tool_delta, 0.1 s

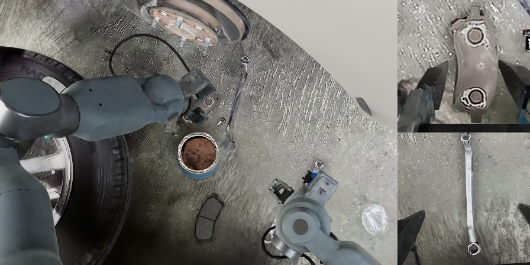R 224 1306 136, 14 96 24, 80 3 -60, 101. L -2 1416 378, 26 95 18, 59 0 -81, 55. Camera 1434, 0 98 22, 100 0 0

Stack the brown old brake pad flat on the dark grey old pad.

R500500500500500500499 L499500501500500500459
